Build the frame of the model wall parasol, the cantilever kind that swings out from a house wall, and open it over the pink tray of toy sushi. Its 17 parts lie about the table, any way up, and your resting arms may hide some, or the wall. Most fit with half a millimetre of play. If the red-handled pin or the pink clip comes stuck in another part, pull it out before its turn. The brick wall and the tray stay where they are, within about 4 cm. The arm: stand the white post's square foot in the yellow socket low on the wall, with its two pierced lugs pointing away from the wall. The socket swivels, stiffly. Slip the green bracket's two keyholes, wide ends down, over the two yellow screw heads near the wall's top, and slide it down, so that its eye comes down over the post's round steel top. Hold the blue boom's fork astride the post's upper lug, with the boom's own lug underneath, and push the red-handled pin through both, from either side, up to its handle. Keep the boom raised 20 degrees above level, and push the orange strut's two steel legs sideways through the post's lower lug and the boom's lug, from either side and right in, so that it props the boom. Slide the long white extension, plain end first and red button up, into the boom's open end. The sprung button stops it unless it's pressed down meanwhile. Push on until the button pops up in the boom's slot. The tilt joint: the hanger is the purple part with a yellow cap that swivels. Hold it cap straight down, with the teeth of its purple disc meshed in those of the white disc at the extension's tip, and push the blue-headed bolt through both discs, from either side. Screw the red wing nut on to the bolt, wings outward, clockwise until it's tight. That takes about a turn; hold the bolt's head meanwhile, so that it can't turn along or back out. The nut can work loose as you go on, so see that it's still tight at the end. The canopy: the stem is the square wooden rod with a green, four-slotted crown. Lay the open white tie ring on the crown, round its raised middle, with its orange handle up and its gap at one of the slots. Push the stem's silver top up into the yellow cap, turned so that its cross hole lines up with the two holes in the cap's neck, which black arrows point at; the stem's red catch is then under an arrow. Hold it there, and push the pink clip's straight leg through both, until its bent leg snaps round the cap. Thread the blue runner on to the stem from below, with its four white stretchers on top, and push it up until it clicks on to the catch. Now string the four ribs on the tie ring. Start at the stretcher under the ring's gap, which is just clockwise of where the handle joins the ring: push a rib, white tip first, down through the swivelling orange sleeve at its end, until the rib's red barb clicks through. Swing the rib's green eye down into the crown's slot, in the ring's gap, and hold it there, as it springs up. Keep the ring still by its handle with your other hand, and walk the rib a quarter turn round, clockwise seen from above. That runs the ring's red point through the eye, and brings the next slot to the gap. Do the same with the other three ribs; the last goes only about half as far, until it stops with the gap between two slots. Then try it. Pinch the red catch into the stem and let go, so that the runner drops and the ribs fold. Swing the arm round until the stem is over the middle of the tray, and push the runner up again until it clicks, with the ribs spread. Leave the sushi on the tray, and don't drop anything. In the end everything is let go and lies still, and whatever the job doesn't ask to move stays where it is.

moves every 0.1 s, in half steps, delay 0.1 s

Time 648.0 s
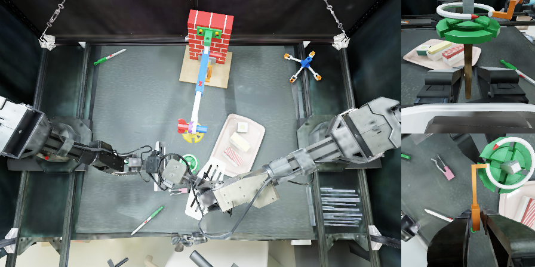C577 R501677256477596516546496589007 L497696271596527501499498600009

R502516496
R502514498
R502516498
R504514496
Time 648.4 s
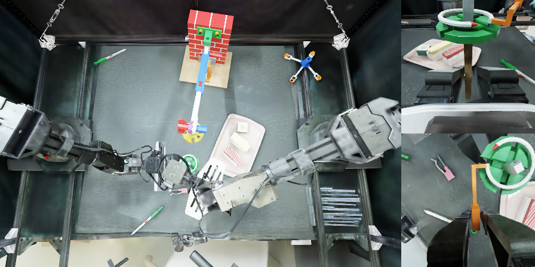C577 R501678256477596516546496589007 L497697271596527501499498600009

R504516496
R500500500500500500493
R500500500
L500496500
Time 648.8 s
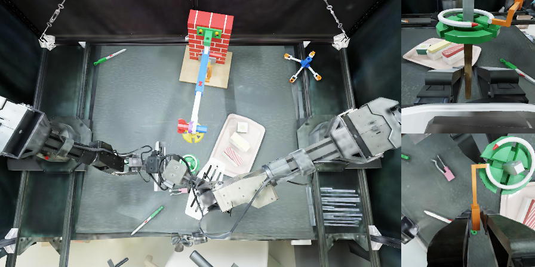C577 R501678256477596516546496589007 L497697271596528501499498600009

hold
R502498500
R503490494
R505486492
R503486492
R501492492
R497492490
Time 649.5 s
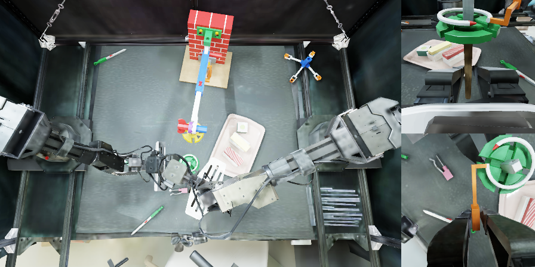C577 R502678256478596517547495588007 L497696271596527501499498600009

R495496491 L498504500
R493496493
R496498498
R498500502
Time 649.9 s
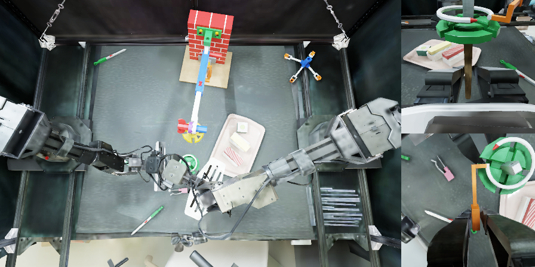C577 R501677256477596517547496588007 L497696271596527501500498600009

R502500500
R504500500
R506502499
R506498497
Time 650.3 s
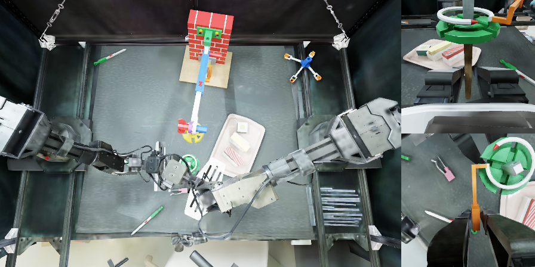C577 R501678256477596516547496588007 L497696271596527501500498600009

R505498494
R505500492
R501500492
R501502494
R500504496
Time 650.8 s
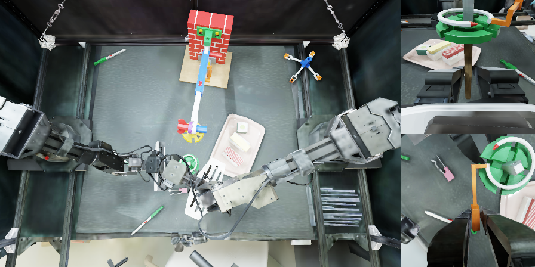C577 R501678256477596516547496588007 L497697271596527501499498600009

R500506496
R502512496
R502516500
R504514498
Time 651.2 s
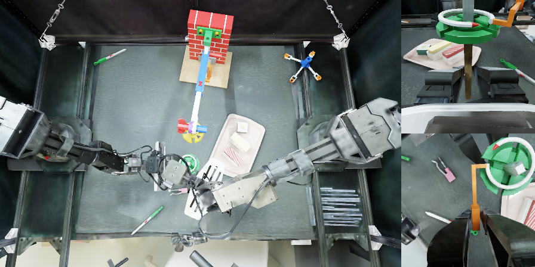C577 R501678256476596516546497589007 L496697271596528501499498600009

R504510496 L502498498
R506510497 L504496498
R506508499 L502496498
R506508497 L502498498
R506510497 L502496498
R506508497
R506510497
R506510497 L502496498
R506508497 L504496498
R506510497 L504496498
R506506497 L502496498
R508502497
R511504495 L502496498
R513502495 L504496498
R512504497 L502496498
R511502495 L504496498
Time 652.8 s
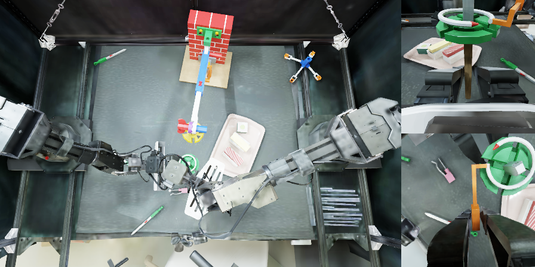C577 R501679256476596517546496589007 L496697272596528501499498600009

R509504495 L504496500
R510502497
R509502495 L504496498
R509502495 L502496498
R509502495 L502496498
R506500497 L504498498
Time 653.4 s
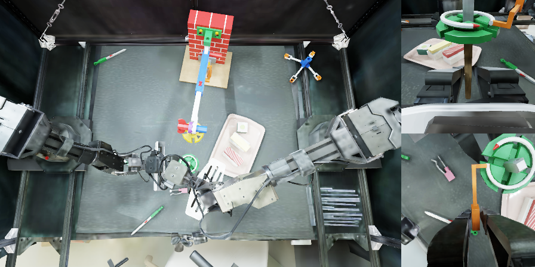C577 R501679256476596516546496589007 L496697272596527501499498600009

R506500499
R506500499
R504500498
R504500498
R504500496
R504500498
R506498497
R504500498
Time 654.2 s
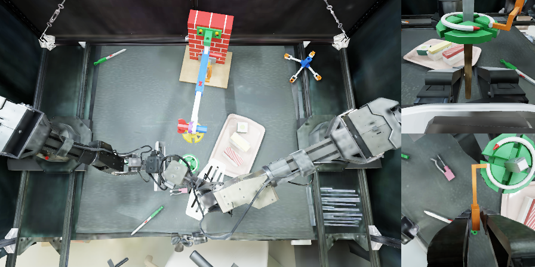C577 R502679256477596516546496589007 L497696271596527501499498600009

R504500498
R504500496
R504500496
R504498496
R504500498
R504500498
R504500498
R504500496
R504500496
R504498498500500500519
R504500498500500500519
R502498498500500500514
R500496498
R500494500
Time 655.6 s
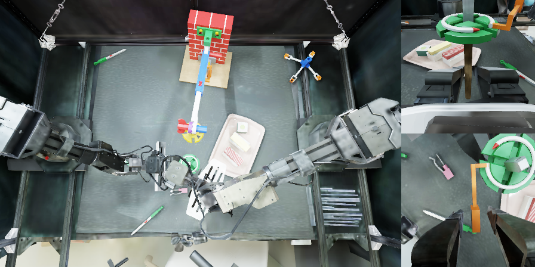C577 R502680256477596517547496588024 L497696271596527501499498600009

R500496498
hold
R500496498
R500496498
R500496500
R498494498
R500496498
R500496496
R500496498
R500496498
R500496498
R500496496
R500496496
R500496498
R500496500
R500496498
R500496496
R498496498
R500496496
R500496498
R500496500
R500496498
R500496498
R498496498
R500496498
R498496498
R500496500
R507478495
R513462491
R515438488
R516424484
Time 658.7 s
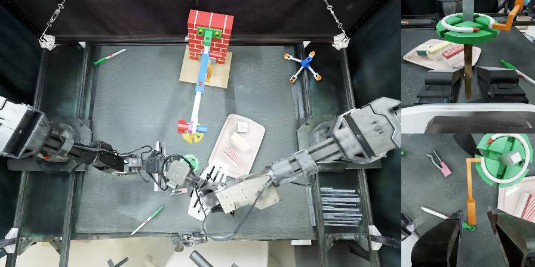C577 R504676255479596517547495588024 L497696271596527501499498600009

R516420484
R516420484
R509446489 L493494505502508496491
R501468492 L485492510505514492491
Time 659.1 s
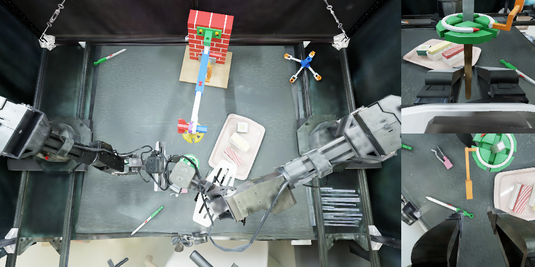C577 R507665253478596517547495588024 L496697270596527499502497600009

R498484496 L470488515507522491491
R496488498 L464480516507528487491
R496490498 L449478505505534487491
R496492498 L438480495501538488491
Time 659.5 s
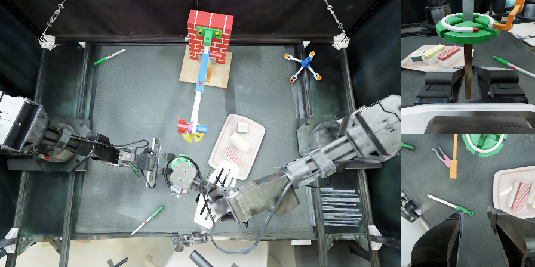C577 R507664253478596517547495588024 L491695271597522486516493598009

R496490498 L437484483497540492491
R496490498 L440488478492540495491
R496490498 L456490479488540499491
R496490498 L470490483486538499491
